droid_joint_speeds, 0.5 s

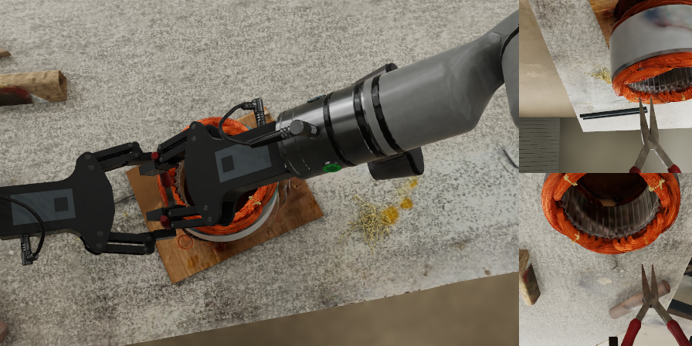R joints 71 92 -79 -77 -85 -92 -38, 330 92 249, -7 84 -54, -99 -10 -2, 35. L joints -25 -63 91 85 41 77 -294, 330 101 227, 10 -94 -33, 99 10 3, 66. Camera 215 13 777, 23 -2 -97, -8 -100 0

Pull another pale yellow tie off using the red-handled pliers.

[-0.48, -0.15, 0.11, -0.93, -0.21, 0.11, 0.81, 0.37, -0.95, -0.32, 0.35, -1.06, 0.07, 0.62, 0.37, 0.17]
